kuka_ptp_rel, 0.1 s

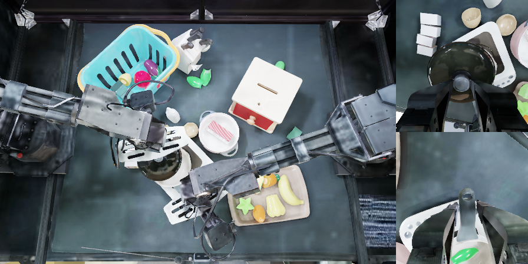R joints 16 31 -15 10 66 -106, -184 23 80, -20 7 -98, -47 87 16, 22. L joints -9 4 14 0 72 -115, -64 108 143, 1 1 -100, 26 -97 -1, 23. Camera -187 16 799, 27 -1 -96, 0 -100 1

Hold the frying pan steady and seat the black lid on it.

R: GRIP(13.3)
L: PTP_REL {A1 0.01, A2 0.95, A3 0.01, A4 0.00, A5 -0.94, A6 0.02}
L: GRIP(9.3)
